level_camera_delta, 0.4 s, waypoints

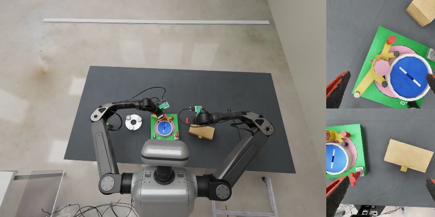R 203 928 273, 1 97 25, 100 0 -5, 97. L -7 1028 364, 44 90 7, 40 -12 -91, 97. Camera 1225, 0 93 37, 100 0 0

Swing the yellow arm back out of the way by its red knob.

R500500500500500500500 L574553510519540485500
